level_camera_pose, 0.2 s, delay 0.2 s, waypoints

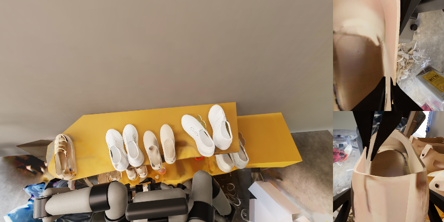R -186 1205 70, -97 18 -18, -18 1 98, 88. L -249 1183 29, 19 95 -26, 21 -30 -93, 6. Camera 1313, -2 88 47, 100 2 0
R453801268403518482482501598088 L438796257519595474521470407006

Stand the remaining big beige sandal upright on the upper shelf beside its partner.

R471799268403518483483500599090 L430786255519595474521470407000
